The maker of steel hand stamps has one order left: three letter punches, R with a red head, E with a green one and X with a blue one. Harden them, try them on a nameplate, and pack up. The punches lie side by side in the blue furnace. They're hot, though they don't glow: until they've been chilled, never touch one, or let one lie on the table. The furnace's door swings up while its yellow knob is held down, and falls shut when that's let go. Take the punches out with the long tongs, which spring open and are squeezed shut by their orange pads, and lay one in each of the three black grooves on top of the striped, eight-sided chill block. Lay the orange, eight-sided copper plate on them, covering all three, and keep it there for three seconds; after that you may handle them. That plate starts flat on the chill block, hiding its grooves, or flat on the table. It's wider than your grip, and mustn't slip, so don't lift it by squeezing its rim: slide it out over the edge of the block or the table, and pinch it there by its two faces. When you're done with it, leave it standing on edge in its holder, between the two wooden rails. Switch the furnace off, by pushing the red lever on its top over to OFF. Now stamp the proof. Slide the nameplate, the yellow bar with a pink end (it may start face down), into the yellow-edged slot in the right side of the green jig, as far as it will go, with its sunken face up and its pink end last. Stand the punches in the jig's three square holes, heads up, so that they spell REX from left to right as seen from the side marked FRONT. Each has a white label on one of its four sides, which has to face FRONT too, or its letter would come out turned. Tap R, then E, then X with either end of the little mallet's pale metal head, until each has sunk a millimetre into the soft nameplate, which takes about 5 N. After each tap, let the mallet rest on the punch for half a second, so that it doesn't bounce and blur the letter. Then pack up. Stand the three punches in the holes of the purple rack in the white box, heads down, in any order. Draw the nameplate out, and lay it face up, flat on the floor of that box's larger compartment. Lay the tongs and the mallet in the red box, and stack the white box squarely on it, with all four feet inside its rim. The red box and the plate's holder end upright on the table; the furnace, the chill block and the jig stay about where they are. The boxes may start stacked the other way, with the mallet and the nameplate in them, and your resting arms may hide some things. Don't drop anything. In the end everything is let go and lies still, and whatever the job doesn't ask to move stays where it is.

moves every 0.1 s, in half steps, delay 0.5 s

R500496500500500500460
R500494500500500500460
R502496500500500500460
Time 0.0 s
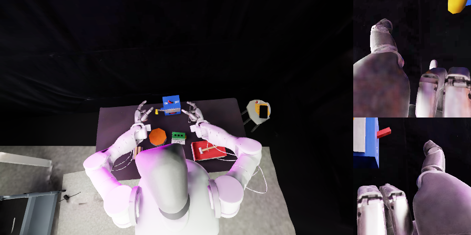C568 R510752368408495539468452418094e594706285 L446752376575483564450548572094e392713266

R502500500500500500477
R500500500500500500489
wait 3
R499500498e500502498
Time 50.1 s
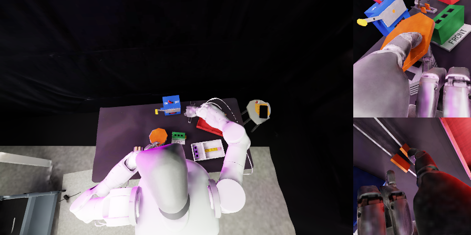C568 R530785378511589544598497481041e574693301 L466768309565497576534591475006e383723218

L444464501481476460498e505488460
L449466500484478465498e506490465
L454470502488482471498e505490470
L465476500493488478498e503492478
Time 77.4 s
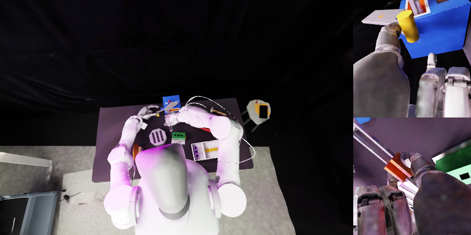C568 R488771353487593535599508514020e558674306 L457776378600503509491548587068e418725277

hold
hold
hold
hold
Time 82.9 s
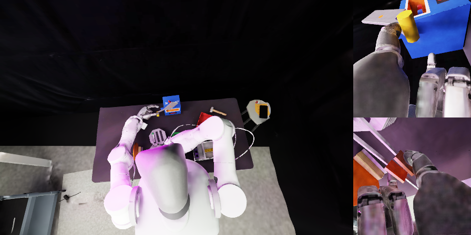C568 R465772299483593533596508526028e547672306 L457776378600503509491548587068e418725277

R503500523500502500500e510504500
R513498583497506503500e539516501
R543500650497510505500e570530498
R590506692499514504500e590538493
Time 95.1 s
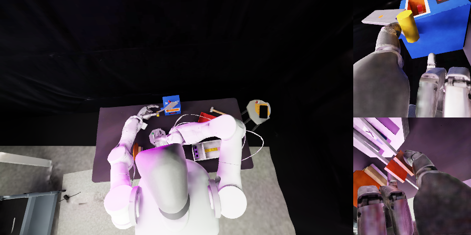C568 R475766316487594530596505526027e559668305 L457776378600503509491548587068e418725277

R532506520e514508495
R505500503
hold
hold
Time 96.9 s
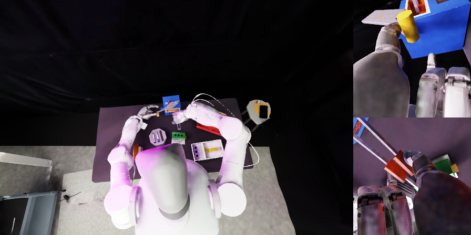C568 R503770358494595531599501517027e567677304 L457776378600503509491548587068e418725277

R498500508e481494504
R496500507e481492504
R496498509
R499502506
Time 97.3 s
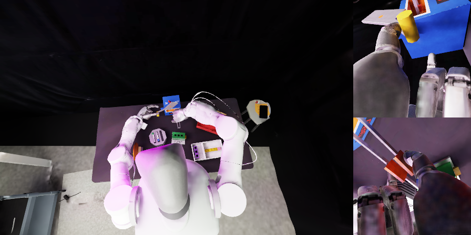C568 R502770361494595531599501517027e563676305 L457776378600503509491548587068e418725277

R499502506
R499500506
R499500506
R497500505e485494503
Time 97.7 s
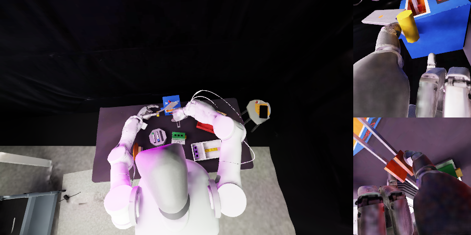C568 R502770362494595531599501517027e561676306 L457776378600503509491548587068e418725277

R497500503e483494502
R499502506
R499504504
R498506501
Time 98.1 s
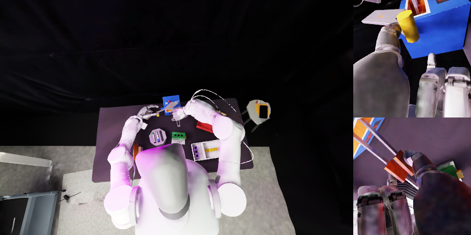C568 R502770364494595531599501517027e560677306 L457776378600503509491548587068e418725277

R497506503
R500504502500500500484
R500500500500500500484
R500500500500500500494
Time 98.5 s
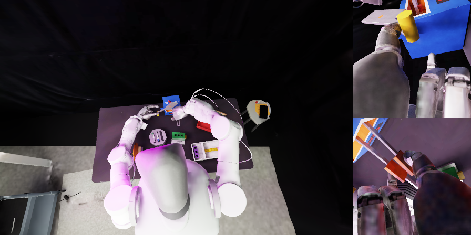C568 R502771365494595531599501517027e557677306 L457776378600503509491548587068e418725277

hold
hold
hold
R500500500500500500506
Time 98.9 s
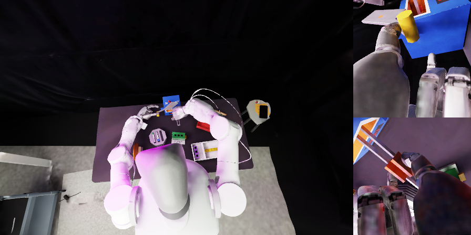C568 R502772365494595531599501517020e557678306 L457776378600503509491548587068e418725277

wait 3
R499500494e502494500
R501498478e509480498
R503496460500500498500e515464495
R507492444e520452492
R510490432e523448489
R513490427e524448487
R515488429e522452487
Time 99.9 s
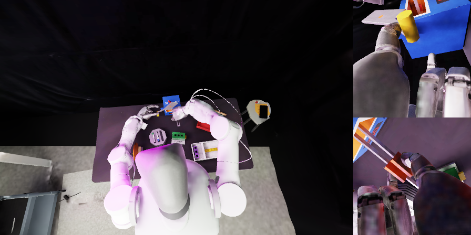C568 R501772364494595531599501517020e557676306 L457776378600503509491548587068e418725277

R512488441e519462488
R508492465e513478491
R503496488e505490497
hold
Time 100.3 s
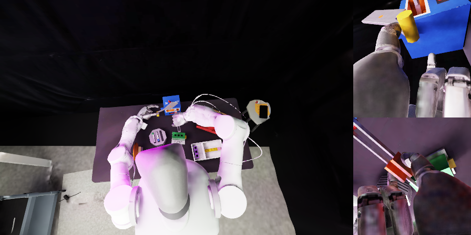C568 R503771351494595531599500517020e561667304 L457776378600503509491548587068e418725277

hold
hold
hold
R502464490
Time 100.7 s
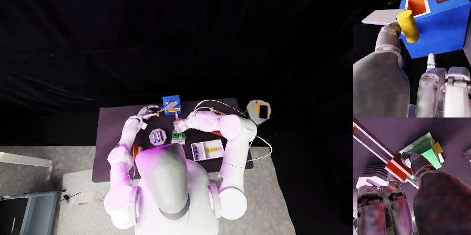C568 R505769341494595531599500517020e565660302 L457776378600503509491548587068e418725277

R507430481
R509418481
R507418479
R505452489
R502488499
hold
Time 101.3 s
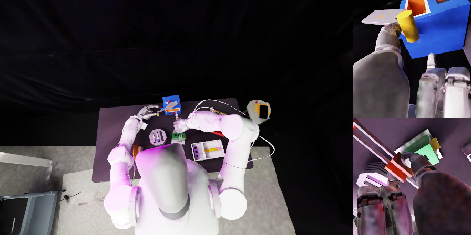C568 R505764339494595531599500517020e566657301 L457776378600503509491548587068e418725277

hold
hold
R489516485498498500500e499510506
R463552450497492495500e489538522
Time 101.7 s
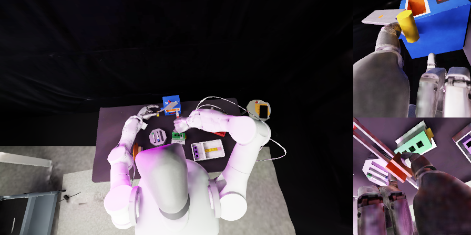C568 R506751336494595532599500517020e571648296 L457776378600503509491548587068e418725277

R429584409497488493500e477568538
R407592381497484497500e470592540
R400578374500484502500e469600536
R411552390503488507500e474588525
R440524430503492507500e483558512
R476508472e493524504
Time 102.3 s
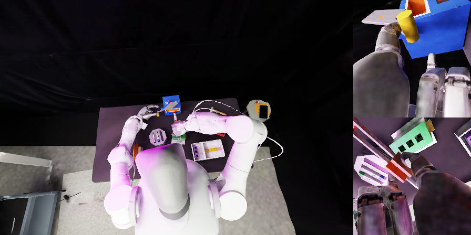C568 R501758329495595531598498520020e569653298 L457776378600503509491548587068e418725277

R495502495
hold
hold
hold
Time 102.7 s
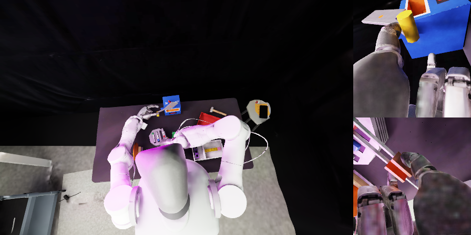C568 R482772306491595531595500530020e564670305 L457776378600503509491548587068e418725277

R500504500
R500508500
R500510500
R500508500e471478501
R500508500e465472502
hold
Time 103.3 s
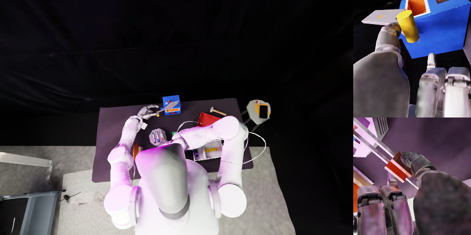C568 R480773304490595531595500531020e563673305 L457776378600503509491548587068e418725277

R500504500
R500504500
R500506500e473482500
R500508500e467480500
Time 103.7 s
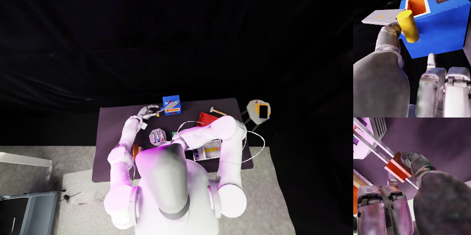C568 R480775304490595531595500530020e560672305 L457776378600503509491548587068e418725277

R500506502
R500506500
R500506500
R499506498e482492500
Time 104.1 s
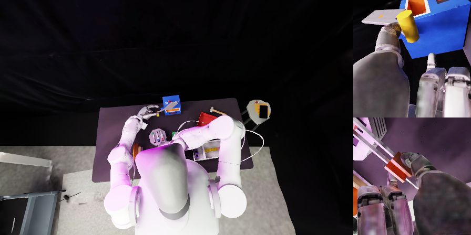C568 R480776304490595531595500530020e557670305 L457776378600503509491548587068e418725277

R495504497e478490499
R494500499
R498500500500500502514
R500500500500500502513
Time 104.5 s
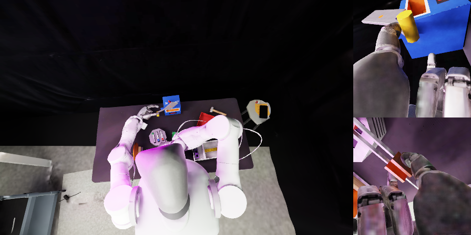C568 R480777304490595531595500531020e553668306 L457776378600503509491548587068e418725277

R500500500500502500506
hold
hold
hold
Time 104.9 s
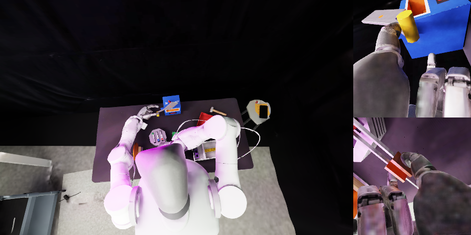C568 R479778304490595531595501531021e551668306 L457776378600503509491548587068e418725277

hold
hold
hold
hold
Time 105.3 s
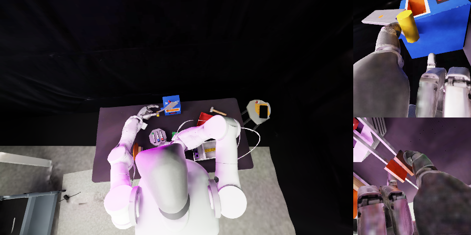C568 R479778304490595531595501530027e551667305 L457776378600503509491548587068e417725277

R499488498 L498496500
R497476495 L496492499
R499474496 L494490499
R499474496 L494492499
R499484498 L496496501
R500494500 L494488501
L494478501
L494486501
L496486501
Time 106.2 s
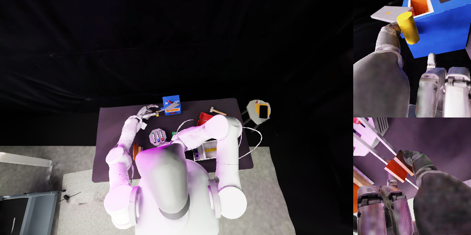C568 R479773303489595531595501530027e552665305 L456774378600503508492548587068e415724276

Re492494498 L498482501
Re490494498 L498482501
L500484502
L501486502
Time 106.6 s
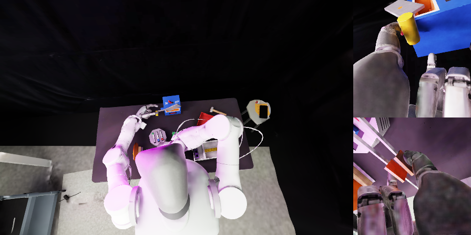C568 R479772303489595531595501530027e552663305 L456772378600503508492548587068e412723275

L501488502
L501488502
L500488502
L498490501
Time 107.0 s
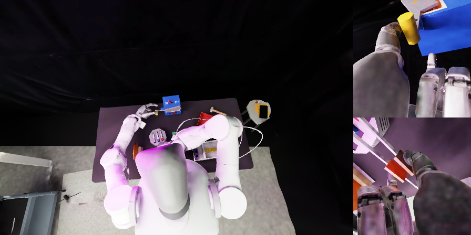C568 R479772303490595531595501530027e551663304 L456769378600503508492548587069e409723274

L498490501
L498490501
L498490501
L498490501
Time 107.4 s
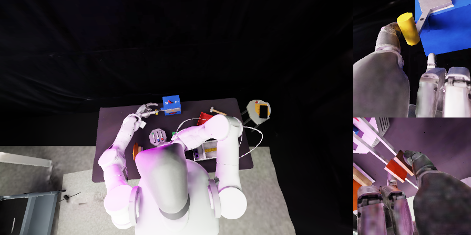C568 R479772303490595531595501530027e551662304 L457766378600503508492548587069e407722273

L500492502
L500492502
L498490501
L498490501
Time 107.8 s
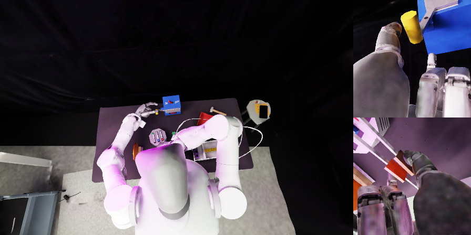C568 R479772303490595531595501530027e551662304 L456764378600503508491548587069e406721273

L500492502
L500492502
L498492501
L498490501
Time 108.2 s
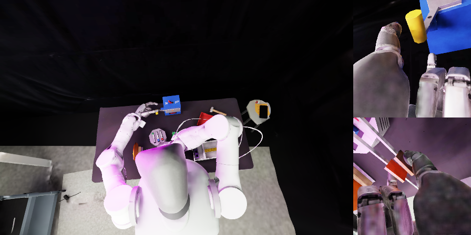C568 R479772303490595531595501530027e551662304 L457763378600503508491548587069e405721273

L498492501
L498496501
hold
hold
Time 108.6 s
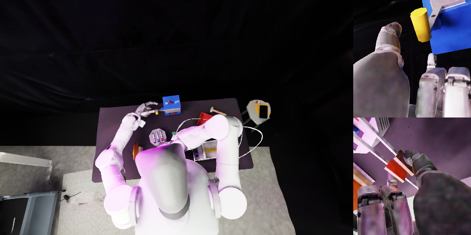C568 R479772303490595531595501530027e551662304 L457762378600503508491548587069e404720272

hold
L495464532
L490430559
L497448540
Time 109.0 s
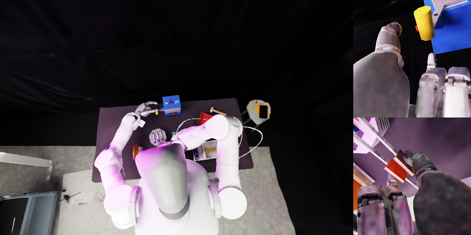C568 R479772303490595531595501530027e551662304 L456761378600503508491548587069e404720273

L502486511
hold
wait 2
L516506500500504510500e503496505
L555516501500514533500e516482520
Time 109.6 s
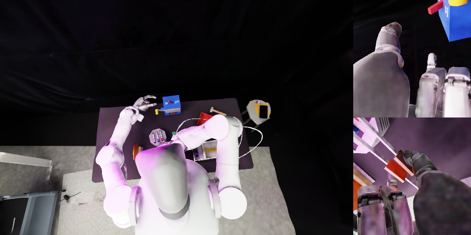C568 R479772303490595531595501530027e551662304 L455752386600503509491548587069e406716277

L585524506503522556500e532468538
L586522510509524568500e541458545
L565514513511520564500e538458540
L536504513508512543500e527470525
L513498507504504517500e512488511
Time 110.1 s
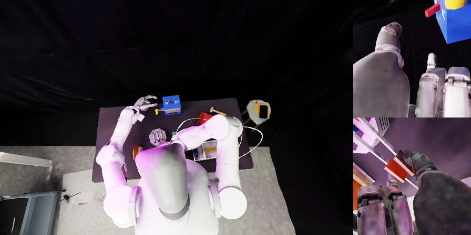C568 R479772303490595531595501530027e551662304 L458753385599510506490548587069e407715278

hold
hold
hold
hold
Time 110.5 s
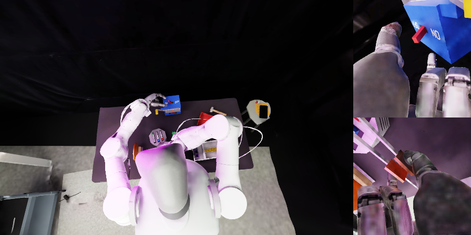C568 R479772303490595531595501530027e551662304 L472756388585552494484537592069e414708286

L500500500500500500460
L500500502500500500460
L510502502500500500462
L520504503500500500481
L522504503500500500494
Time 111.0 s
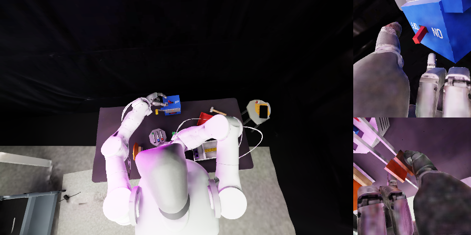C568 R479772303490595531595501530027e551662304 L473756388583556493484535592069e415707287

L520504503500500500506
L518504502
L516504502
L514504501
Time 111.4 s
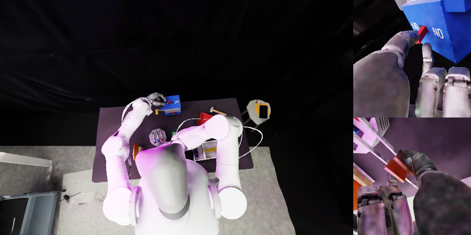C568 R479772303490595531595501530027e551662304 L474756389583556493483535592009e416707287

L512504501
L512502501
L512502501
L510502500
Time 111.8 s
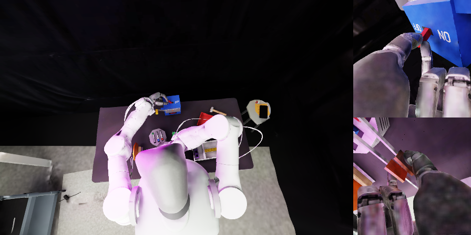C568 R479772303490595531595501530028e551662304 L478757389583556494483535592003e419707288

L508502502
L508502502
L508502500
L508500500
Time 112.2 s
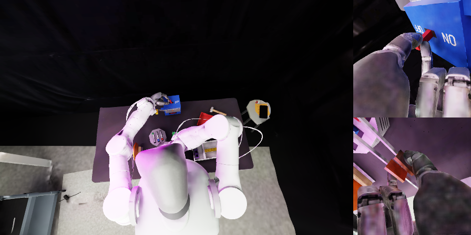C568 R479772303490595531595501530028e551662304 L481757390583556494483535592003e421707289

L508502500
L508502500
L508502500
L508502502
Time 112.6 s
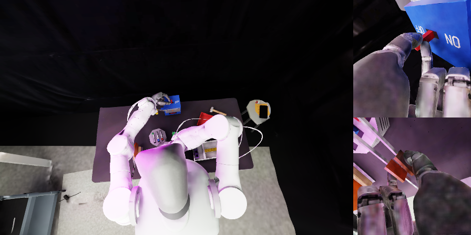C568 R479772303490595531595501530028e551662304 L482757390583556494483535592003e422707289

L508502502
L508500500
L508500500
L506500499
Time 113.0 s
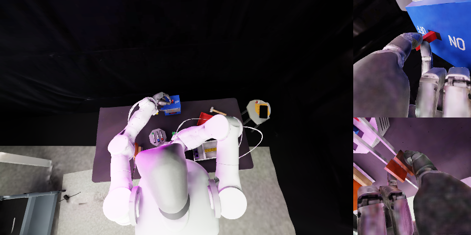C568 R479772303490595531595501530028e551662304 L484757390583556494483535592003e423707289

hold
hold
hold
hold
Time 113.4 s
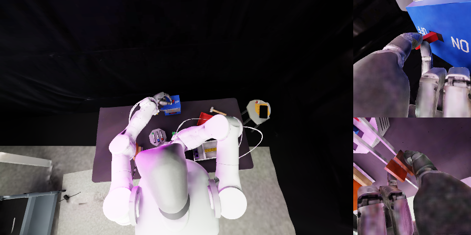C568 R479772303490595531595501530028e551662304 L485758390583556494483535592003e425708290

L486466499
L472430497
L475450500
L492488500
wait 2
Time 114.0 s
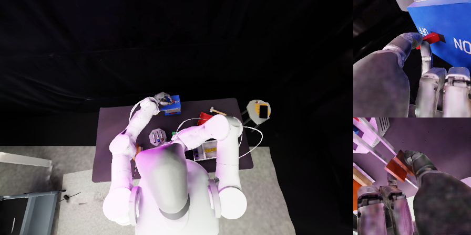C568 R479772303490595531595501530028e551662304 L486756390583556493484535592003e424707290

hold
R496498509500506502500e508506502
R484488541500526508500e530522503
R481476588499554514500e559542504
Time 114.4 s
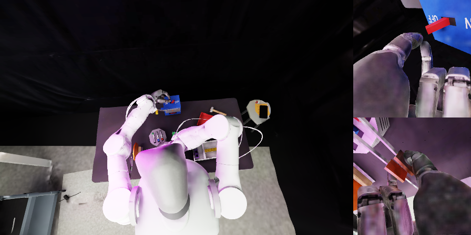C568 R479772303490595531595501530028e552663304 L482749390583556494483535592003e419704289

R504472630494580515500e582558499
R550476662491600512500e602572487
R613488675484612506500e614578471
R683508665478618499500e620576454
R736526630471616491500e615566439
R768534582466608488500e605554428
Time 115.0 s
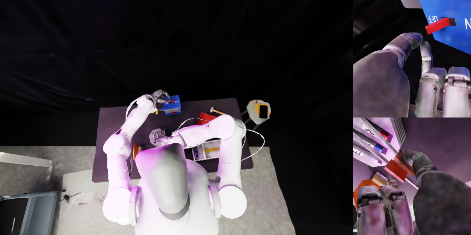C568 R477769315492594533600508501028e560669304 L482749390583556494483535592003e419704289

R770534533466596486500e594538424
R739528497468578486500e574524429
R682516479474556490500e552514445
R609508481485532494500e531506466
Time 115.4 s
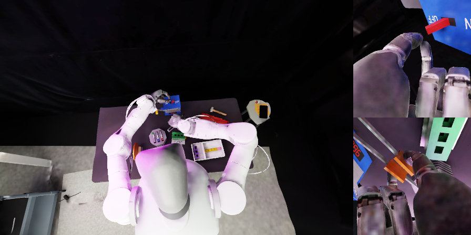C568 R505768346513598518567505426028e583684298 L482749390583556494483535592003e419704289

R541504491495512497500e511502486
R509500498
hold
hold
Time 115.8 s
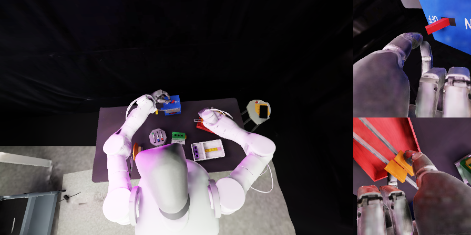C568 R554772351523596482508480402028e601691284 L482749390583556494483535592003e419704289

hold
R500508498492498500500
R501516496485494501500
R499520498489496502500
